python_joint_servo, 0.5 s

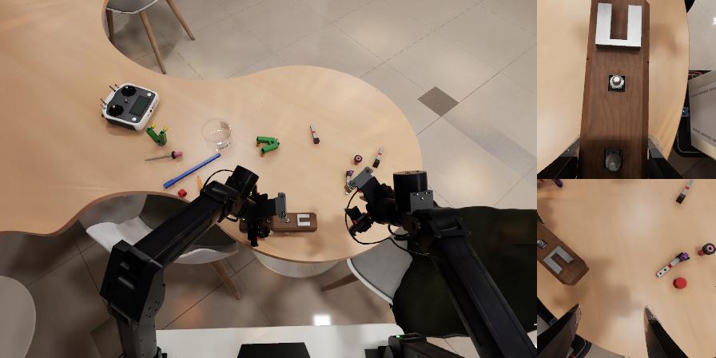R joints 5 77 64 -41 -19 -26, 348 -220 170, 49 37 -79, 60 -80 0, 54. L joints -33 114 87 -42 25 55, 349 2 59, 0 -52 -85, -100 1 -1, 52. Camera 48 6 877, 48 -1 -88, -3 -100 -1
right.servo_j([0.085, 1.340, 1.121, -0.718, -0.330, -0.452])
right.gripper.move(0.054)
left.servo_j([-0.579, 1.995, 1.510, -0.725, 0.438, 0.964])
left.gripper.move(0.052)

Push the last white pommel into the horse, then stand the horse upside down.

right.gripper.move(0.055)
left.servo_j([-0.579, 2.004, 1.502, -0.714, 0.448, 0.965])
left.gripper.move(0.041)
